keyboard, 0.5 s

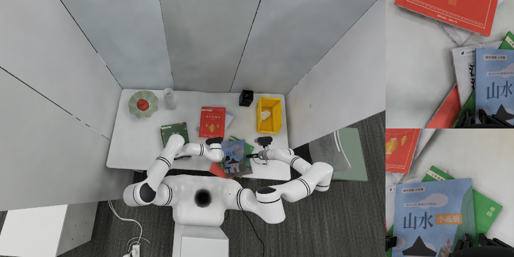R 371 1282 222, -27 95 13, 96 25 15, 18. L 202 1273 191, 27 96 0, 95 -26 14, 11. Camera 1310, 0 95 30, 100 0 0

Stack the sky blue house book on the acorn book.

R> a12 r2 s1 j1 L> d13 r1 w5 l1
